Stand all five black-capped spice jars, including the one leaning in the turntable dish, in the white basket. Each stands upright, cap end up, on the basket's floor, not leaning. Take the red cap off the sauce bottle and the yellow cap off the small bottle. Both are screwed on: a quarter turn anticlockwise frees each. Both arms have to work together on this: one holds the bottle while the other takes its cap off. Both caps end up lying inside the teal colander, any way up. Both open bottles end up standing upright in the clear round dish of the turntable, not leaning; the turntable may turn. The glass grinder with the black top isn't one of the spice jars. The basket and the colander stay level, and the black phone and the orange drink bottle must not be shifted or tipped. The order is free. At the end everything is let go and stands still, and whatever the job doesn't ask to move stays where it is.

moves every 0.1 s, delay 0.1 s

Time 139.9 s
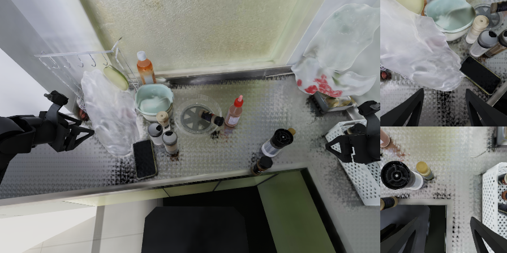C561 R603613299496590543599497515069e643543218 L421612313537577553583500444056e389580212

R455498498503495503500
R458499497503496502500
R456500497502496504500
R456501497502496503500
R457502499503496502500
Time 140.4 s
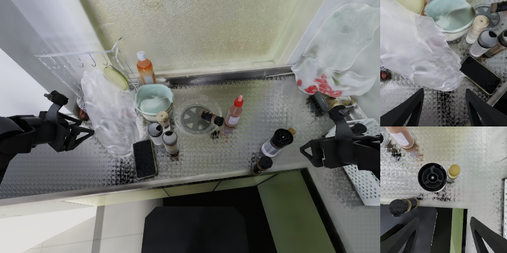C561 R586614298493589545598498519069e638557220 L421612313537577553583500444056e389580212

R457503497502495504500
R458505496502496503500
R463505498502497501500e479532505
R461506497501496504500
R473502499502497503500
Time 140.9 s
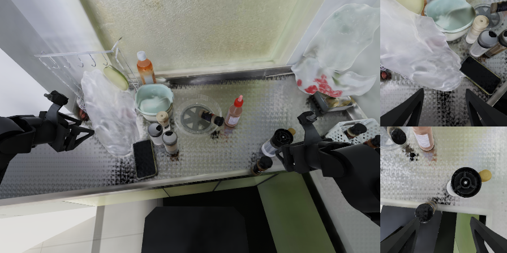C561 R568618297490588547597498524069e630572223 L421612313537577553583500444056e389580212

R485506500
R489509501
R490512500
R494512500
R495510500
